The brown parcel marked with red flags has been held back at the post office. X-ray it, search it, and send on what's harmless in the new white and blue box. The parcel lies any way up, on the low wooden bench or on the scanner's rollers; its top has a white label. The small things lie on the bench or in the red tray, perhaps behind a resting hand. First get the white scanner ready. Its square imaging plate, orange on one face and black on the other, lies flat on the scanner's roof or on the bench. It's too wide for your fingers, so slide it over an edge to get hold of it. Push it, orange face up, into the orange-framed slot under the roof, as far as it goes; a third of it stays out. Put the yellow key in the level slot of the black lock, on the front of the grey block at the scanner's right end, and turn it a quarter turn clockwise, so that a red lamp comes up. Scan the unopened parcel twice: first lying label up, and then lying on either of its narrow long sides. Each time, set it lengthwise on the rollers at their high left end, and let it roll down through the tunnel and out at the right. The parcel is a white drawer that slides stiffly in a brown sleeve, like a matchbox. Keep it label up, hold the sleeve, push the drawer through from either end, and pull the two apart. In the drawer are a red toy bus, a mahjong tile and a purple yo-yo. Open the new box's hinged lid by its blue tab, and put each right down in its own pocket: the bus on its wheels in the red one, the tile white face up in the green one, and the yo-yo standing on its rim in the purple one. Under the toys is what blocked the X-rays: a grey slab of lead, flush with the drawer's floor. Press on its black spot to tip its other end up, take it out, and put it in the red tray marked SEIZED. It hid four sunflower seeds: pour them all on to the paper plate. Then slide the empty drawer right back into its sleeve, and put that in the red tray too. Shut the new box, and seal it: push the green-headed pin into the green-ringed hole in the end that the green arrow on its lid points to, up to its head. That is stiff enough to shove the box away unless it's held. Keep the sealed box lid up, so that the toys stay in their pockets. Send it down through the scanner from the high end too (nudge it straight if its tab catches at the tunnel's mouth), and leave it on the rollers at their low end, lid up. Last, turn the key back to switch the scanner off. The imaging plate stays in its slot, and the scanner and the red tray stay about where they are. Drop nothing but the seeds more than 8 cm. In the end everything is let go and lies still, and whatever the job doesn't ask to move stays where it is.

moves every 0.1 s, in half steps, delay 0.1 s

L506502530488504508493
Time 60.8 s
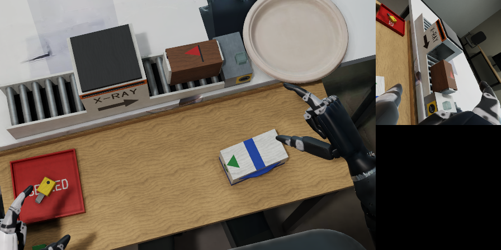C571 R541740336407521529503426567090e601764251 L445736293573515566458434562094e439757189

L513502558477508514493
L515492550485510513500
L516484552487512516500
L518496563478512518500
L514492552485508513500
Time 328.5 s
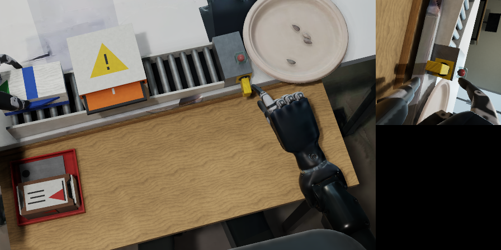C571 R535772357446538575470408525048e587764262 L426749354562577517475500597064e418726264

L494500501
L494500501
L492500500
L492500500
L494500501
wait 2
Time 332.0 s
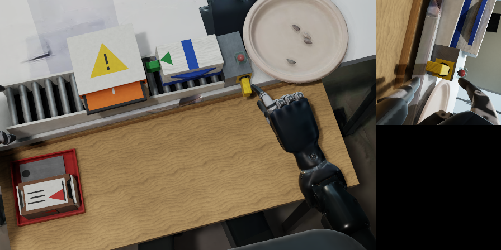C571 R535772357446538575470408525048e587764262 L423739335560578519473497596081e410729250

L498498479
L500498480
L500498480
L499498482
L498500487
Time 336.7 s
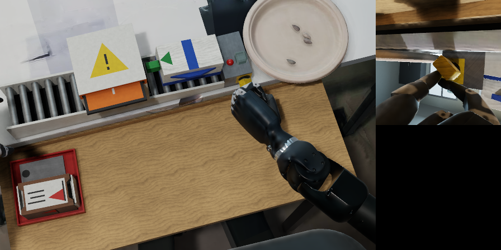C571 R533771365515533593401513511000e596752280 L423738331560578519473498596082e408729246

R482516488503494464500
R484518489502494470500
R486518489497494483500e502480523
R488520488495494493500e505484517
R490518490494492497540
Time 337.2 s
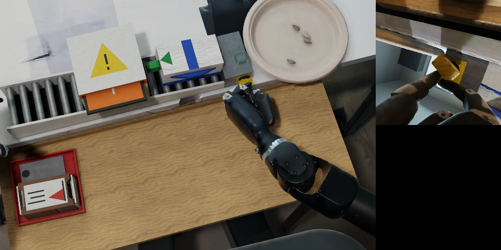C571 R532771365521524595406531513000e595749284 L423738331560578519473498596082e408729246

R488520488494494499540
R498518491494498499532
R503512496496500499512
R504502501500500500506
hold
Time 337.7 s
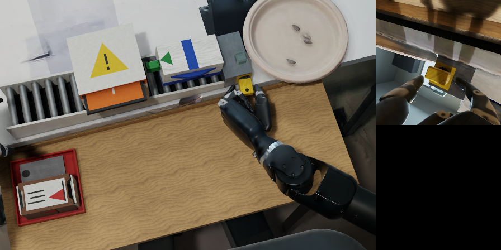C571 R530774363518527595406533508039e595749285 L423738331560578519473498596082e408729246

R504498503
hold
R507496477
R513494454
R523492445
R529492453e546486495
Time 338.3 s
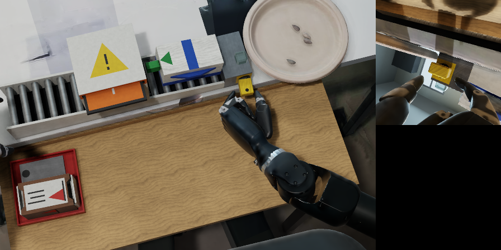C571 R530773358517527595405532508039e598749283 L423738331560578519473498596082e408729246

R528488463e542476506
R521484484
R526468483
R529462465
R522476472e531478506
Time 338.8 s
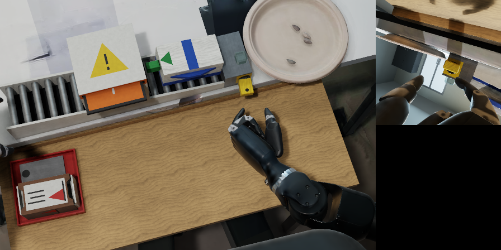C571 R535769347516527595406533507039e606747282 L423738331560578519473498596082e408729246

R516496491e518482510
R509496504
R504488509
R505492507
R505492507
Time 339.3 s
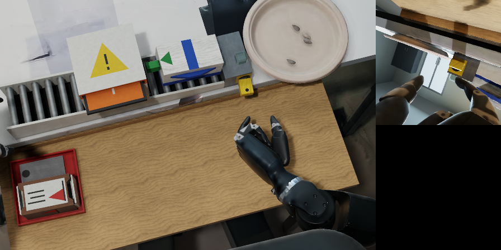C571 R536769345517528594406534506039e609745282 L423738331560578519473498596082e408729246

R503494505
hold
hold
hold
hold
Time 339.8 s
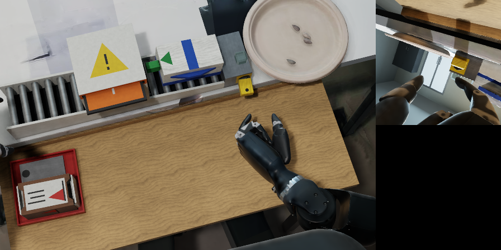C571 R537769345517528595406534507039e609744282 L423738331560578519473498596082e408729246

hold
hold
hold
hold
hold
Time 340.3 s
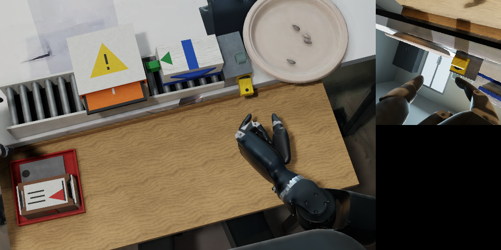C571 R537768345517528595406534507040e609744282 L423738331560578519473498596082e408729246

hold
hold
hold
hold
hold
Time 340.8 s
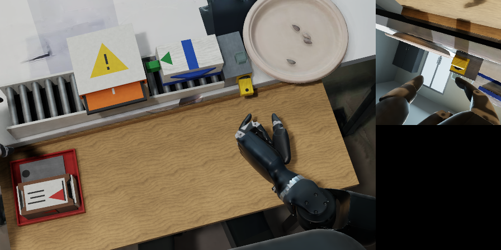C571 R537768345517528595406534507040e609744282 L423738331560578519473498596082e408729246

done
